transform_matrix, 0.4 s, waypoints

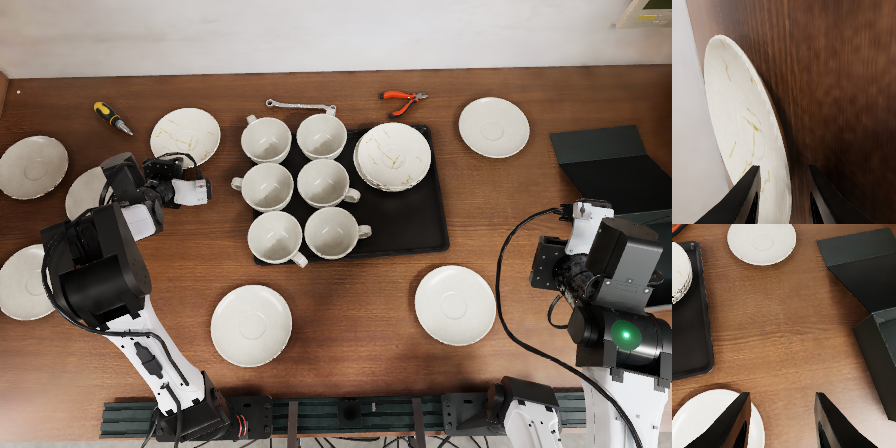R 242 -305 241, 65 -15 -75, -18 -98 4, 36. L 507 369 21, 79 -15 -59, -59 9 -80, 28. Camera 31 24 920, 35 1 -94, -2 -100 -1
right matrix: 0.738 -0.180 0.650 0.242 -0.108 -0.983 -0.149 -0.305 0.666 0.040 -0.745 0.241; gripper: 0.036
left matrix: -0.171 -0.587 0.792 0.507 -0.985 0.088 -0.147 0.369 0.017 -0.805 -0.593 0.021; gripper: 0.028

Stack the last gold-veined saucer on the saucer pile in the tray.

left matrix: -0.156 -0.586 0.795 0.514 -0.988 0.093 -0.125 0.375 -0.001 -0.805 -0.593 0.026
